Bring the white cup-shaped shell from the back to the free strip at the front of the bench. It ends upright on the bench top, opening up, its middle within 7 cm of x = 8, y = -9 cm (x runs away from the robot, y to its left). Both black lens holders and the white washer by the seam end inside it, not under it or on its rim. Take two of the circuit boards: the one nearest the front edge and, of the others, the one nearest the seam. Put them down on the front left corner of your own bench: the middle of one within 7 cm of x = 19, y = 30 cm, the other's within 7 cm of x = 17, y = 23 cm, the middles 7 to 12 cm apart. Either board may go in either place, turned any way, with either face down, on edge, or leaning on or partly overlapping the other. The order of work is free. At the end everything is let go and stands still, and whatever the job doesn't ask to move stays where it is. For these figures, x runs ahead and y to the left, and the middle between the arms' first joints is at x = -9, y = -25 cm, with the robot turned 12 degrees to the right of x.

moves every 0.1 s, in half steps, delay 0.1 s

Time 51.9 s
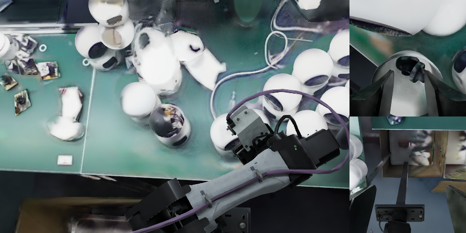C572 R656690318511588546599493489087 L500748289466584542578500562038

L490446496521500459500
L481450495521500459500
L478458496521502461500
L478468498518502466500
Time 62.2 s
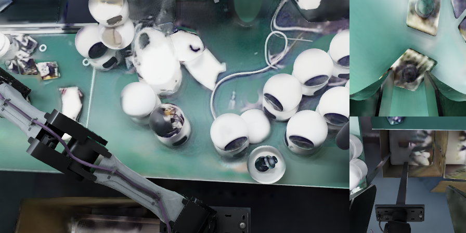C572 R656690318511588546599493489087 L342759334456584533563502578038

hold
hold
L498504502
hold
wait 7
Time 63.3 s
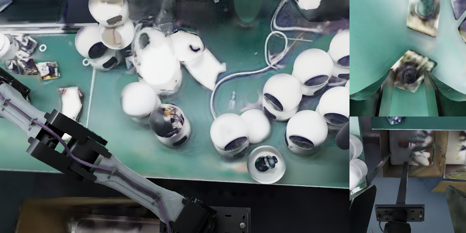C572 R656690318511588546599493489087 L342759334456583534563502578038

L502504500
L502502500500500498463
L502502500500500498463
L504504499498498498481
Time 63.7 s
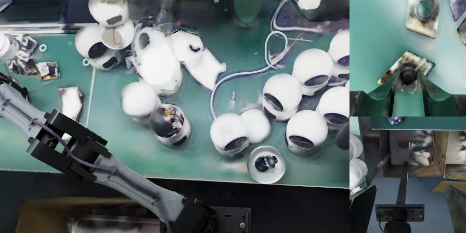C572 R656690318511588546599493489087 L341759334456583534563502578019

L505504497498498498482
L505504497498498498482
L505504497498498498482
L505504497
L505504497
L505502497
L505502497
L503502496
L503502496
L503502496
L503502496
L503502496
L503502496
L503502496
L505502497
L505502497
L505472497501500504490
L505440495505500509490
L518412489508500513490
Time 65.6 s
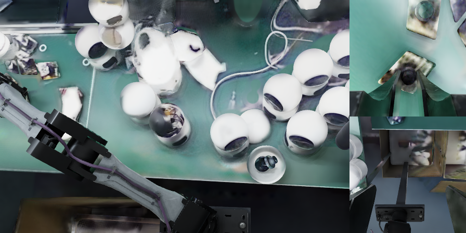C572 R656690318511588546599493489087 L341759334455583534562502578019

L529384485511500520490
L543374483516502523490
L540366490523504530490
L522378502525504531490
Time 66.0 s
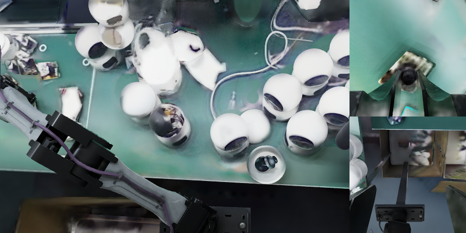C572 R656690318511588546599493489087 L352754326457585530561503579019

L524400504525506531490
L532422503525506531490
L556436493524508526490
L531428509524508526490
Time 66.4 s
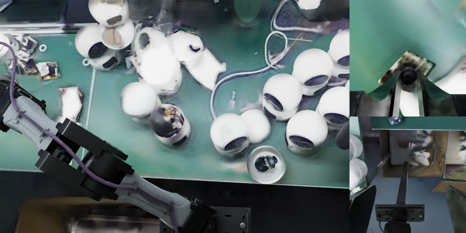C572 R656690318511588546599493489087 L363752320455584532561503579019

L526418516527508531490
L532420517529508531490
L556432503526510529490
L536430514526510527490
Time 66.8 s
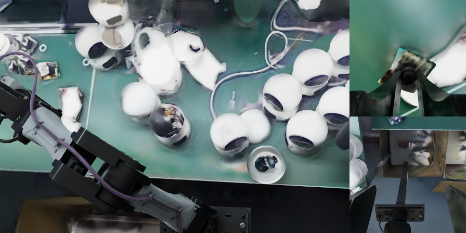C572 R656690318511588546599493489087 L372751315453581534562503578019

L532430515526510527490
L539436510526508527490
L559442500526510525490
L541440509524508524490
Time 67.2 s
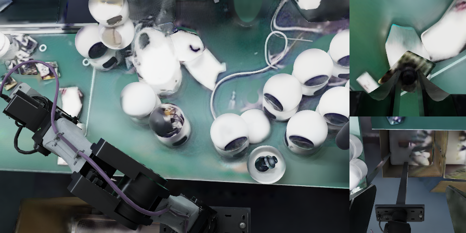C572 R656690318511588546599493489087 L382750310451579536563503578019

L537438510526508527490
L541444509526508527490
L563450498526510525490
L541446507525508522490
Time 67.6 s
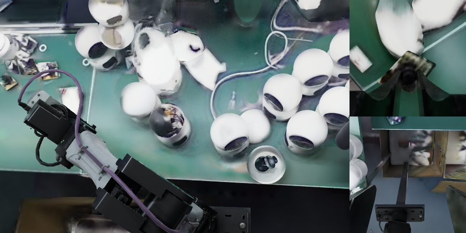C572 R656690318511588546599493489087 L391750307449577539564503577019

L539446509524508524490
L544452505525508522490
L564462492523508522490
L544458501523508522490
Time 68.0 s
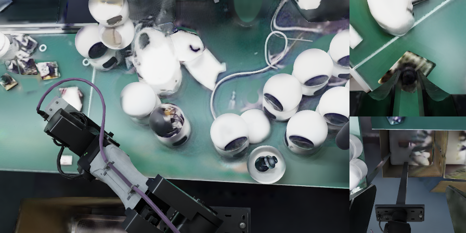C572 R656690318511588546599493489087 L403749302448574543565502576019

L544460501523508522490
L552468494521506520490
L567474487519506517490
L548472494518506515490
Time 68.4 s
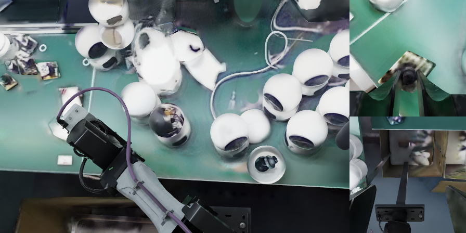C572 R656690318511588546599493489087 L412747299445568547567502574019

L546486491513504508490
L549502488508504503490
L546506489506506503490
L531512495499504496490
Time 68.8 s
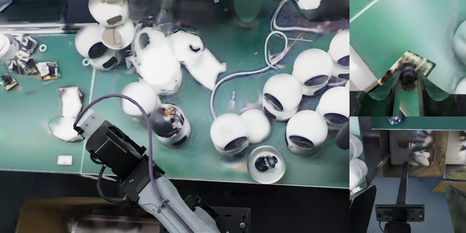C572 R656690318511588546599493489087 L420748296445568549568502573019

L518520501492502489490
L512516504493502491490
L504512511495504491490
L494494521501504496490
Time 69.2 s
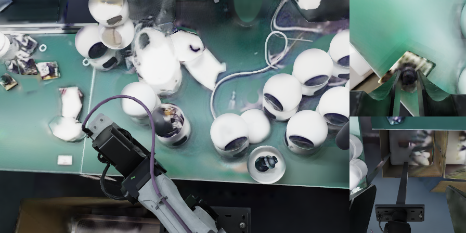C572 R656690318511588546599493489087 L423755293452578540568503574019

L488488526504504499490
L488486526506504501490
L488484526506504503490
L488486526506504501490
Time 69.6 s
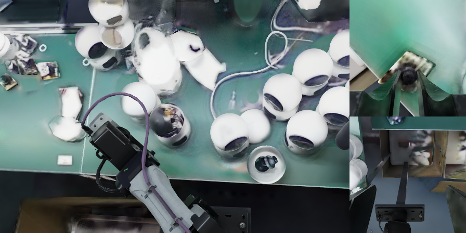C572 R656690318511588546599493489087 L423758293457583535568504574019

L487486528506504501490
L488488526506504501490
L490484525510504504490
L490484525511504506490
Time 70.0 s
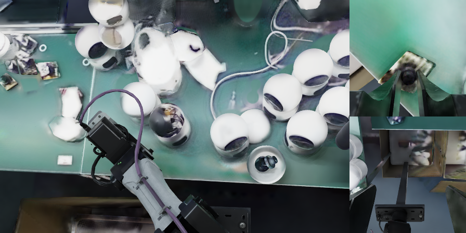C572 R656690318511588546599493489087 L423759293460586532568504573019

L492484523513504508490
L492484523513504508490
L492484523513504508490
L492484523513504508490
L492486523513504508490
L491486519511502506490
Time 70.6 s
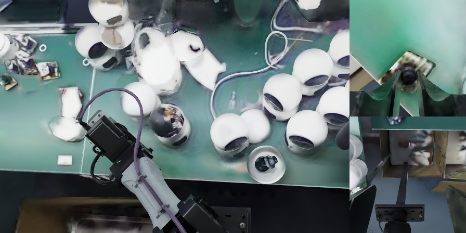C572 R656690318511588546599493489087 L422759294460585533568504573019

L493488515509502506490
L498492510508502503490
L501496504
L504502501
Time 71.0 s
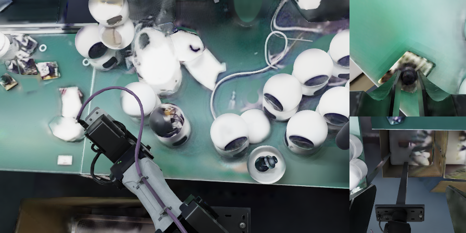C572 R656690318511588546599493489087 L421757296456582537568503573019

L506506499
L504504499
L502502498
hold
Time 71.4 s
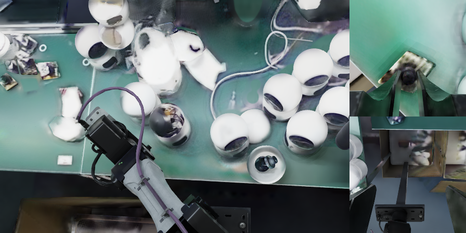C572 R656690318511588546599493489087 L421757296457582538569503573019

hold
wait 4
L500502498498500500518
L500502498498500500518
L500502498498500498516
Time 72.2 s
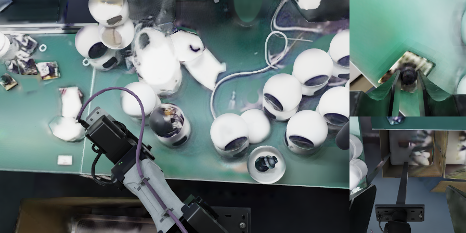C572 R656690318511588546599493489087 L421757296457582538569502573027

hold
hold
hold
hold
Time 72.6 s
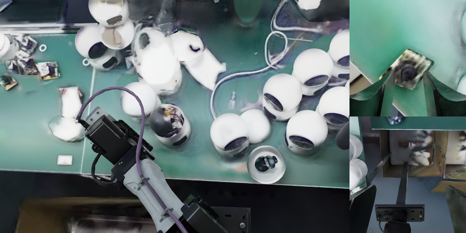C572 R656690318511588546599493489087 L421757296458582538569502572035

hold
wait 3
L500482500507500509500
L500466502515500517500
L493454505524498524500
